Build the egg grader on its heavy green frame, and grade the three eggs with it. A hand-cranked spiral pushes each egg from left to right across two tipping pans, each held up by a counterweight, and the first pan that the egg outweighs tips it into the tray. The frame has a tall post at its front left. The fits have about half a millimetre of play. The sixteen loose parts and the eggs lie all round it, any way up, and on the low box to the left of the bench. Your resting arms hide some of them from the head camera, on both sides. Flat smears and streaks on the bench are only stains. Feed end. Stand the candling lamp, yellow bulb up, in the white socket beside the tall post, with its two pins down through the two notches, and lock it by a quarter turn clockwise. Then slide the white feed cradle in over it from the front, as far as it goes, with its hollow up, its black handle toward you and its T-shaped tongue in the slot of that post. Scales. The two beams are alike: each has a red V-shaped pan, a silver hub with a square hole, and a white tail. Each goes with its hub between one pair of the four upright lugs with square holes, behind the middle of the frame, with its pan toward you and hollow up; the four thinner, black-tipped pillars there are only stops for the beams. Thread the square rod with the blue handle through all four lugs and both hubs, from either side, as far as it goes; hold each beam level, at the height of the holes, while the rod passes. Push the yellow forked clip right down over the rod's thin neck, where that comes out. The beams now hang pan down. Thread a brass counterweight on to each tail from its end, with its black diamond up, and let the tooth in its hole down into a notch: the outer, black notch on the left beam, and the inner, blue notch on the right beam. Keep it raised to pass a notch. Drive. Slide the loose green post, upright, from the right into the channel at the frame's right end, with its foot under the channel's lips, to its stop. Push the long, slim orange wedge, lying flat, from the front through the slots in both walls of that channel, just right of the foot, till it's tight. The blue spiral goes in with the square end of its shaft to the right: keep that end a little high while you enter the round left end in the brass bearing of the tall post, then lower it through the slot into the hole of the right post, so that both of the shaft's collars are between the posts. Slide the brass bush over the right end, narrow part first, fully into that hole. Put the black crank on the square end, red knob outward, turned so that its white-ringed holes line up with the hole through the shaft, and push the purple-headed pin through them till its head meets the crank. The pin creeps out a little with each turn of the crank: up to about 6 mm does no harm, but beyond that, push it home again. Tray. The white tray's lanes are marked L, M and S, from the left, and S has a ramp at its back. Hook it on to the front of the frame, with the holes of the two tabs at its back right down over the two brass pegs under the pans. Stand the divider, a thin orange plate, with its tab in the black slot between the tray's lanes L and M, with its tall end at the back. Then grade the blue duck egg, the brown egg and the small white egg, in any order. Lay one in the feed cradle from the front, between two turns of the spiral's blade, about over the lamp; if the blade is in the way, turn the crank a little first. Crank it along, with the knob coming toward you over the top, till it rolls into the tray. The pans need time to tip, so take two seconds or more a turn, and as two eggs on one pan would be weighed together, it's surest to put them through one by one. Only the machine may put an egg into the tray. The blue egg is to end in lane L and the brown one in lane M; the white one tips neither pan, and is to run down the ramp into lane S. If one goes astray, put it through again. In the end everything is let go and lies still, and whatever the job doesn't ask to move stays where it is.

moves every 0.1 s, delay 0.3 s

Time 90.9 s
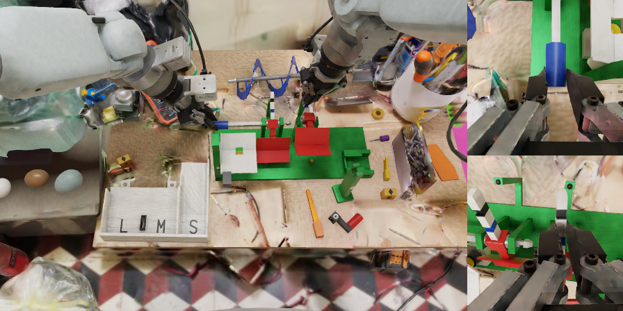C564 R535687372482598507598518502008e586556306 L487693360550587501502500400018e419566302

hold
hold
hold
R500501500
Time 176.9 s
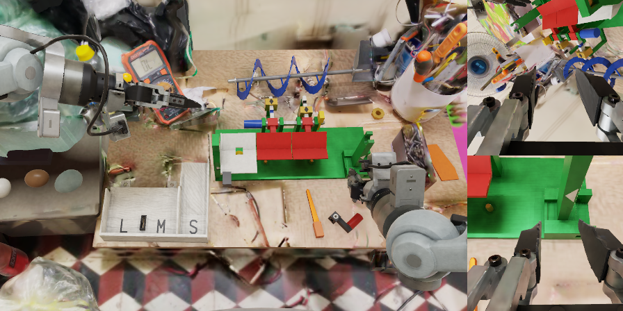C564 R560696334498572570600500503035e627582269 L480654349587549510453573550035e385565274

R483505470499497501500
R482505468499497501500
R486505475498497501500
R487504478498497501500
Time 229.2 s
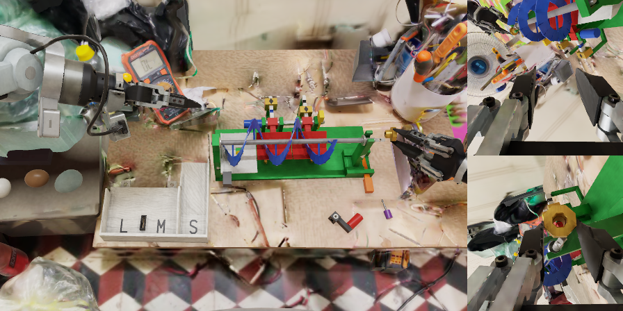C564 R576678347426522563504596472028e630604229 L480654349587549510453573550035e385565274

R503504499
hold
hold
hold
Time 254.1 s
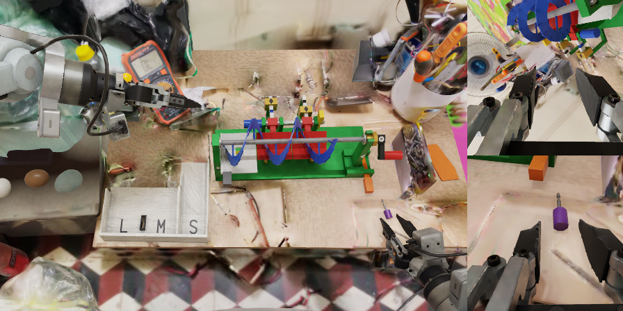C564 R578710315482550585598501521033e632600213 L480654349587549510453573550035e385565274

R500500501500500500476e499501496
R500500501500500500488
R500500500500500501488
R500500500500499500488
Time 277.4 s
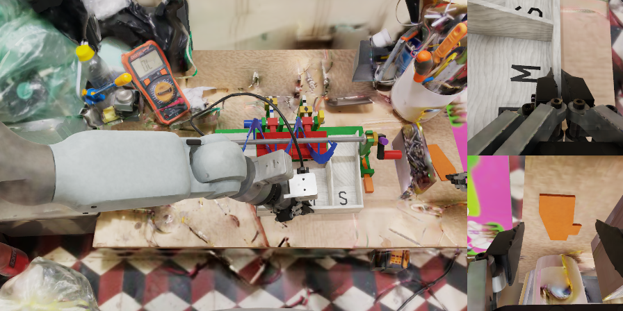C564 R618700335492586550401500484062e576637221 L538704315564577501502500400006e419596289

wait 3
L498501499
L498502499
L499502499
L499503498
L499503499
L499504499
L500503500
L499502499
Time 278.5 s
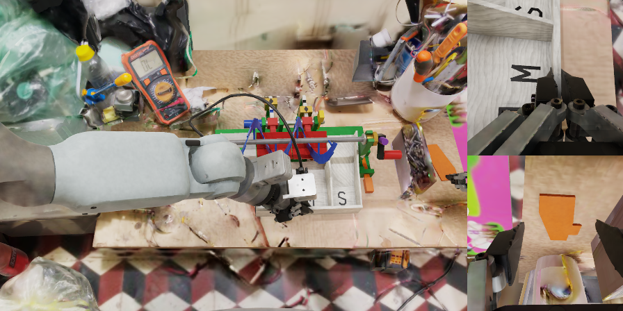C564 R618700335492586550401500484062e576637221 L537705315564577501502500400006e419596289

hold
hold
hold
hold
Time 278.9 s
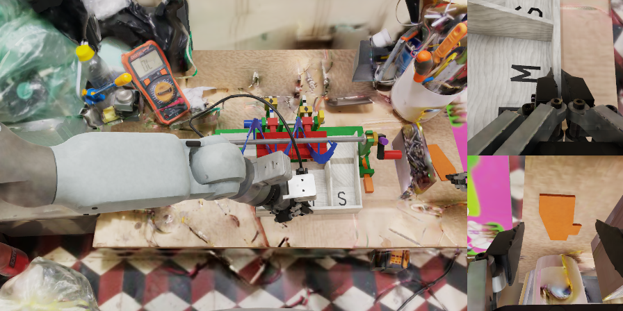C564 R618700335492586550401500484062e576637221 L537705315564577502502500400006e419596289

hold
L499503498
L498504498
L498505498
L498507498
L499506499
L499504499
L499503499499500501514
L499502499499500501510
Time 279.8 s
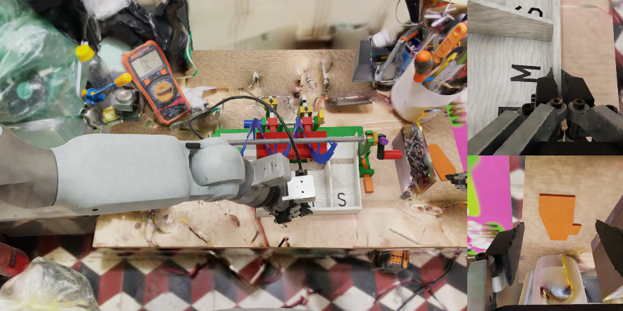C564 R618700335492586550401500484062e576637221 L537706315564577502502500400006e419597289

L500502499500500501508
L501500500
hold
hold
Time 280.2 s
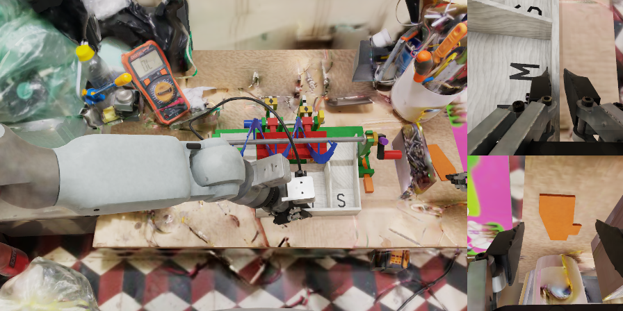C564 R618700335492586550401500484062e576637221 L537707315563578501502500400014e419597289

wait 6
R499508505
R498514509
R497512507
R497510505
R499509506
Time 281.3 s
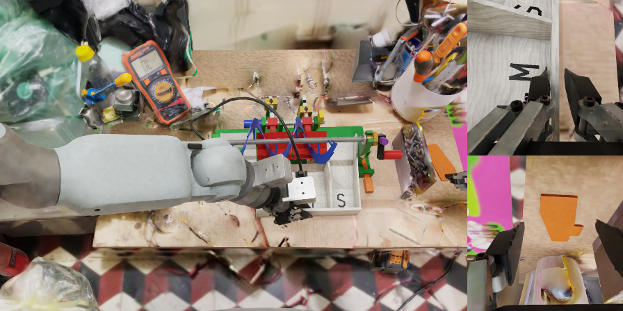C564 R618703337492586550401500484062e575637222 L537707315563578501502500400014e420597289

R498509506
R498506504
R498506503
R499506504
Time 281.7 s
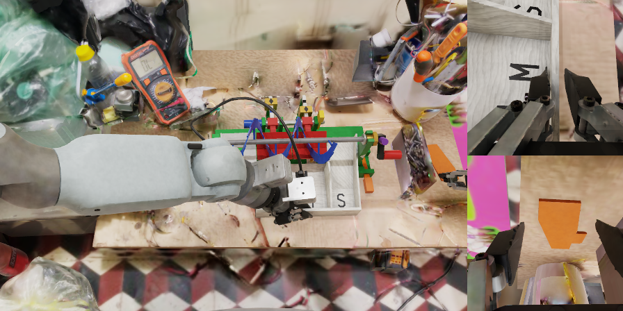C564 R617706339492586550401500484062e575638225 L537707315563578501502500400014e420597289

R498507505
R498506505
R498504503
R499502501500499500460e506499498
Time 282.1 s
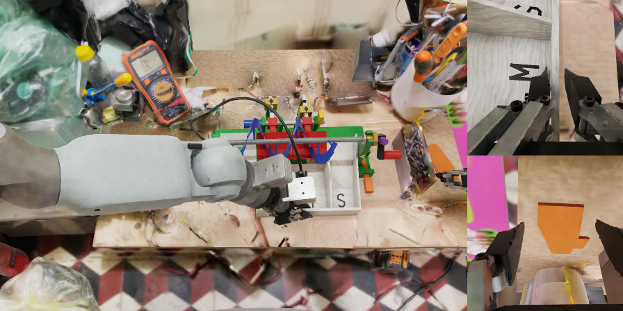C564 R617709340492586550401500484062e574637226 L537707315563578501502500400014e420597289

R500500501500499500460e506499497
R502501499500500500460
R501501499500501500460
R500501499500500500460
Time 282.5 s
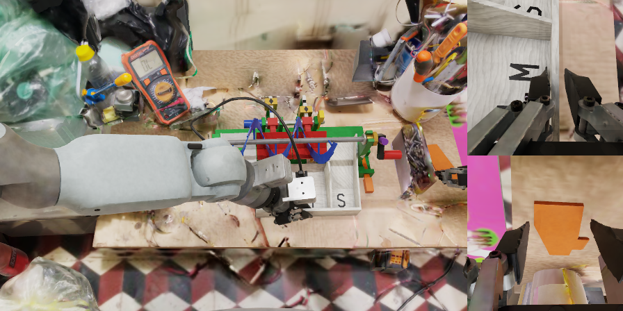C564 R616710341491586550401500483042e575637227 L537707315563578501502500400014e420597289

R500501499500500500460
R500501498
R500501498
hold
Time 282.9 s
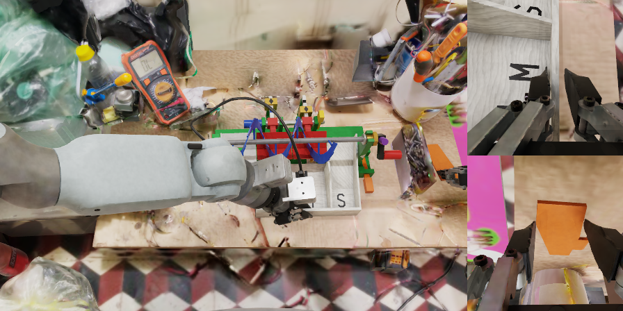C564 R616710341492586550401500483042e575637227 L537707315563578501502500400014e418595289

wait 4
L491489500500501500500
L482478500
L484472501505507502500
L492472498509513503500
R500487500500498500490 L499474497511515504500
R500473500501496499490 L497479498511515505500
R503460503504491496490 L498482498510514505500
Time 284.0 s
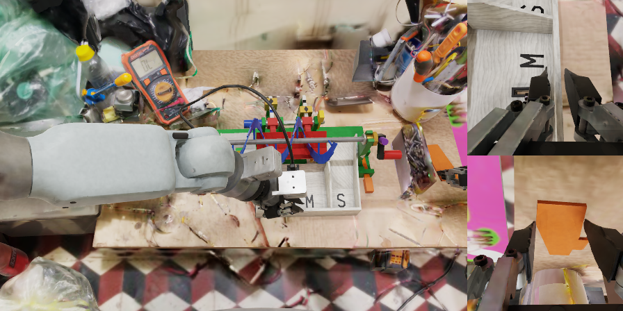C564 R616710341492586550401500483042e576637226 L532697315561579501493507401014e414589291

R503457504506487495490 L497484501510513504500
R503467503505489496490 L496489500507510503500
R502468503505488496490 L495490502506509503500
R499464503505486496490 L494488504508511504500
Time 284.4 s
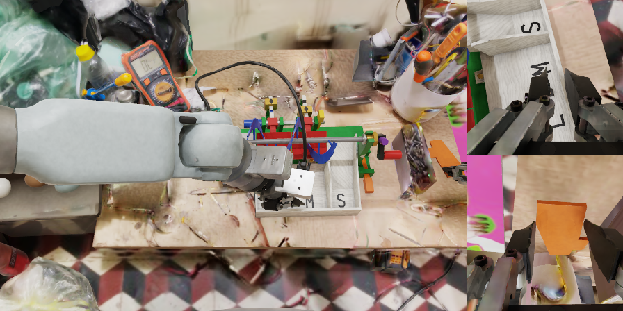C564 R616698340488585552404503472042e580636223 L531690316556583503473522406014e414580295

R502467503505489496490 L496489503507510503500
R500467503506488496490 L495489503507510503500e499489503
R497465502506485495490 L492489504509512504500e498486503
R501470503505489496490e523491494 L494490505507509503500
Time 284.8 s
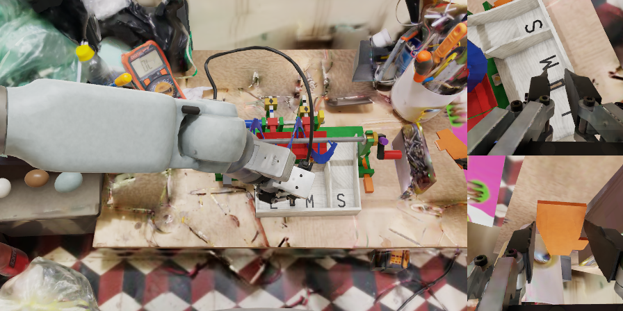C564 R616688341483582554409509459042e587634220 L529685318553585504461529413014e414574297

R494472504506488496490e520491493 L493489505507510503500
R486472502507484495490 L490489506509513505500
R478472504509482495490 L490485510511515505500
R475476506510482496490 L490485509512515505500
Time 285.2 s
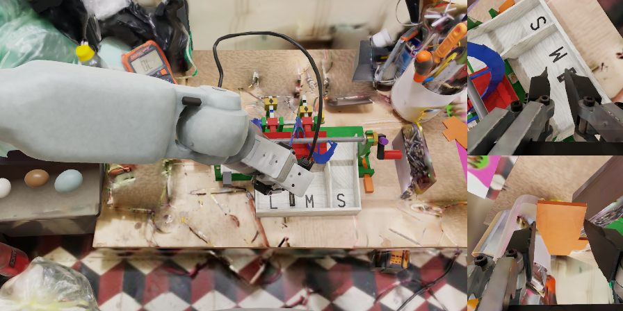C564 R615675341477579557420518443042e595632217 L526681321549587506446536424014e414567299

R468483505510483497490 L488486508511514505500
R466487506511484497490 L489486507510514505500
R475492505507490499490 L492492506507509503500
R474494504506490499490 L492492505506509503500
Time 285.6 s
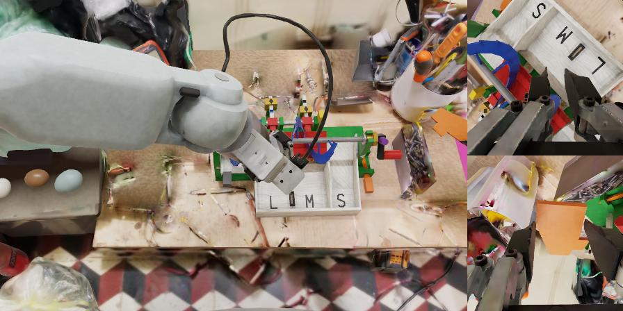C564 R605666343467572560437530428042e597630215 L523674325545589512429543444014e415559301

R468492506509487498490 L490490506508512504500
R472494505507490499490 L492490507507509504500
R473494504507490499490 L492492505507509504500
R468492506510486498490e492504505 L490491506509512504500e496488498
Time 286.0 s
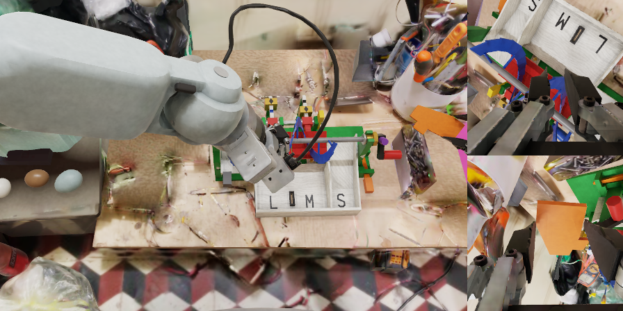C564 R593664345458566562451540423042e596631214 L520670329543589515419545462014e414552301

R473494505507489498490e491504506 L492491506507509503500e496491497
R473494506507490499490 L491492505506508503500
R468491507510487498490 L490490506508511504500
R473493505507490499490 L492491506507508504500
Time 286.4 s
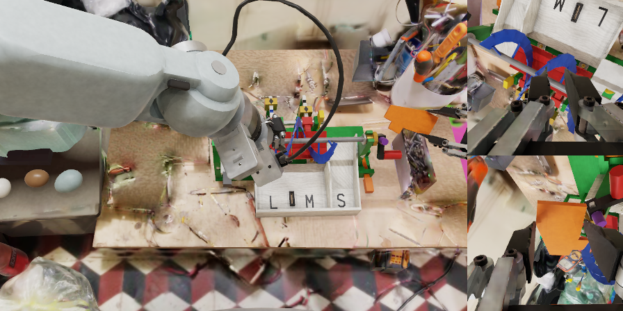C564 R583662346450562561462548421042e594632214 L517666331541589519414545477014e414547301

R473493505507490499490 L492491506507509504500
R468492507511488499490 L490490507509512504500
R473494506508490500490 L492491507507509503500
R474495505508491500490 L492491506507509503500
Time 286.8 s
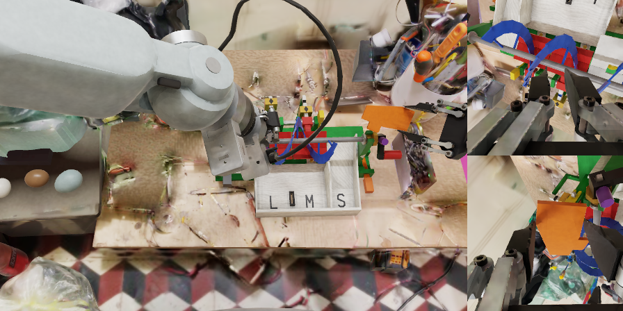C564 R572660347442556559477558422042e592632216 L514662334539589524409542495014e413541300

R469491506512489500490 L490489507509512504500
R474494504509491500490 L491492505506508503500
R475495505510491501490 L492492505507509504500
R470492507514489501490e506498506 L490489508509512505500
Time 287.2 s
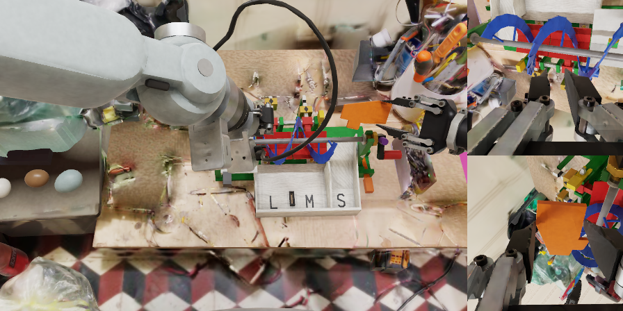C564 R559658349433547557488569429042e591633218 L511657338540587529408537515014e412536298

R476496504509493501490e512496504 L492491506506508503500
R477497503509493501490 L491491506507508503500
R470494505513490502490 L490489507510513505500
R477498502508492501490e557470510 L492492506506508503500
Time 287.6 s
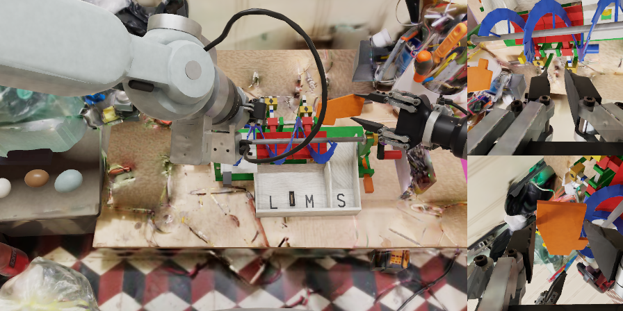C564 R549656351426538555495579439042e594631220 L508653341539586533409530530014e411531296

R479504498508491499460e560461521 L492492506506508503500e492496493
R469497502513489501478 L489489508509512504500e491493491
R478502499508491499500 L492492506506508503500
R500500500500500500500 L500500500500500500500
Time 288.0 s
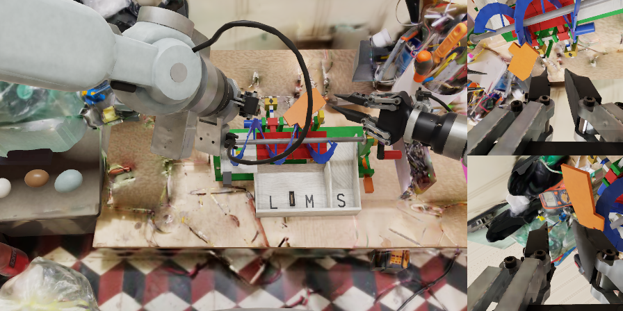C564 R539653353419526553496588452003e610623224 L506649343540584537414521546014e410527294

R500500500500500500500 L500500500500500500500
R498500499 L498499502
R497499500 L498499502
R499498501 L498501500
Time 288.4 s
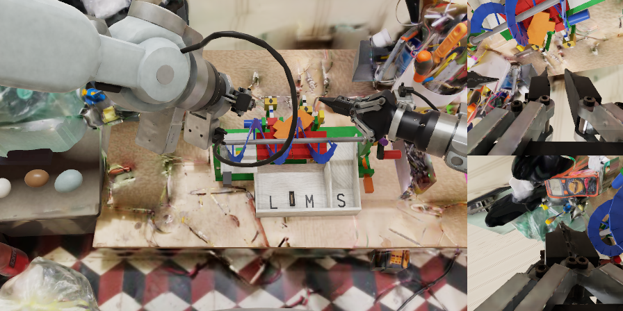C564 R535653353416522550499590457000e620615230 L504647345541583538417518552014e408526293

R499498501 L498501500
R503497499498503502518 L509509506498501503540
R506495496495507505518 L520517512496503505540
R508496493493507505515 L525518518496503505532
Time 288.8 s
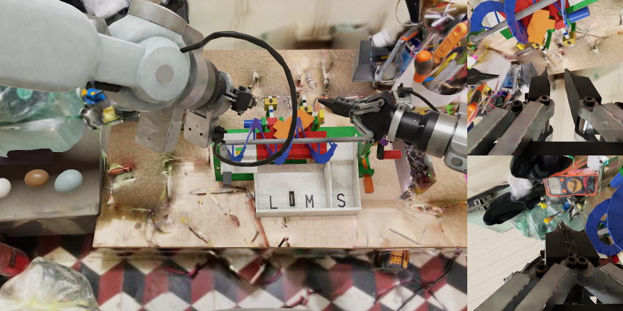C564 R534653353416522549499591458000e620615229 L505646345541582539417517553014e411526294

R508495492493508505505e512489485 L524518521496502505513
R510494493493509506500e511489483 L525519520496503505500
R506496492494506505500 L520514517498502504500
R507496492493508506500 L516518516498501504500
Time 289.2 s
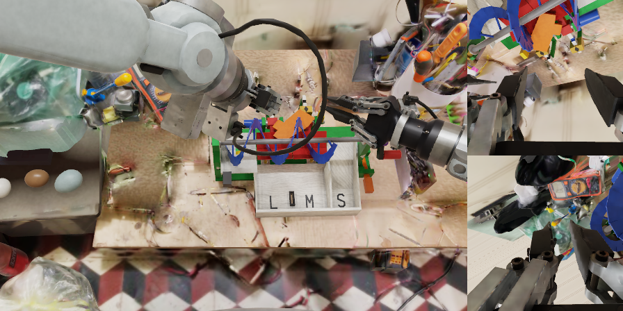C564 R538652352420521557487586450017e622613225 L513654349536588531418514556055e421529301

R511493493492511507500 L517524514497502505500e525526513
R510494489491511508500e483513463 L517526513496502504500e523531512
R510493489491511508500e457533453 L514524515497502504500
R507492495495508506500 L508514511
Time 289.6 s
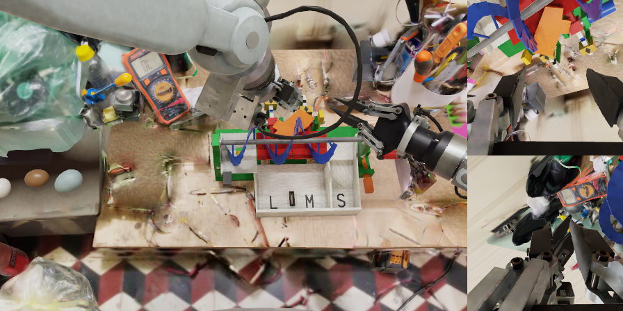C564 R542651349427520565472578444017e622613216 L521662353531592525420512559055e434534306

R509490497495508506500 L507512509499500502500e508519503
R510492496493509506500e458522473 L506515507498501502500e508522503
R506493495495507506500e461519478 L507513506
R507492497496507505500 L505509507499500502500
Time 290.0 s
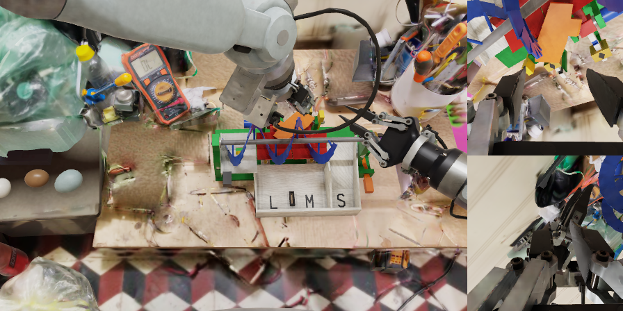C564 R545650346433522571459568440017e611620203 L525669357528594521421510560055e441542309

R509493497495507504500 L505508506
R506494495496506505500e469510485 L506509504499500501500e506514501
R504493497497505504500e468511490 L502508503e502514500
R505495498497505503500 L502506504499500501500
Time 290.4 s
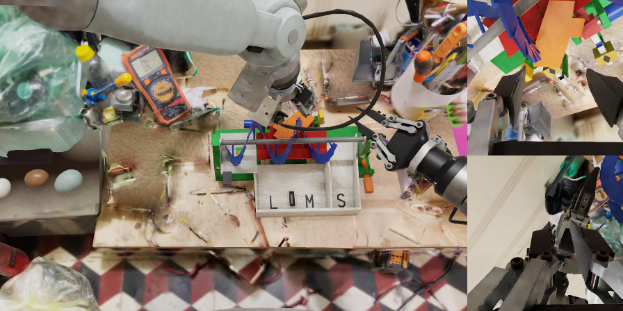C564 R548649343439524576447559439017e598625196 L528674359526595519422509561055e444548310

R506493498497505503500 L502505505
R505495497496505503500e472507493 L505506504500501501500
R504495497497505504500e467509494 L503507503
R503493499499504503500 L502505502499500501500
